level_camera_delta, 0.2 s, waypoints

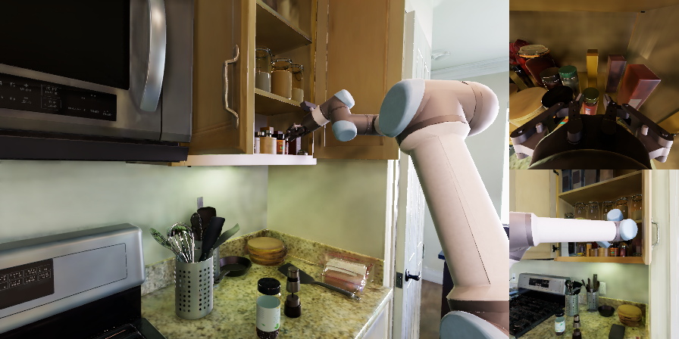R 152 -102 1124, -65 46 60, 68 0 73, 44. Camera 494, 0 4 100, 100 -2 0

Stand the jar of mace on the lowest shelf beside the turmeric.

R493506506499500500501
